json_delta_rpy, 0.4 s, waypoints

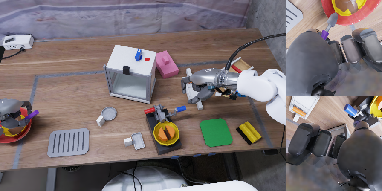R 456 -178 185, -6 30 -95, -98 -20 0, 34, tips -33 -135 249, -31 -179 250, -8 -135 152, 11 -139 143, 32 -146 135. L 461 438 121, 6 -20 -98, 100 5 5, 13, tips -19 156 236, -19 176 237, 0 141 147, 18 145 139, 35 150 128. Camera 36 32 885, 53 -5 -84, -10 -100 0

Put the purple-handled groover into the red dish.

{"right": {"position": {"x": -1.8, "y": -10.9, "z": -9.4}, "rotation": {"roll": -3.1, "pitch": -0.1, "yaw": 0.1}, "grip": 0.39, "thumb": {"thumb_x": 0.4, "thumb_y": -0.9, "thumb_z": -0.2}, "middle": {"middle_x": 0.0, "middle_y": -0.1, "middle_z": -0.1}, "little": {"little_x": 0.0, "little_y": -0.1, "little_z": -0.1}}, "left": {"position": {"x": 11.6, "y": 72.6, "z": -44.5}, "rotation": {"roll": 16.0, "pitch": 2.8, "yaw": -0.3}, "grip": 0.00, "thumb": {"thumb_x": 0.0, "thumb_y": -0.2, "thumb_z": 0.1}, "index": {"index_x": 0.1, "index_y": -0.4, "index_z": -0.2}, "ring": {"ring_x": 0.0, "ring_y": 0.1, "ring_z": -0.1}}}
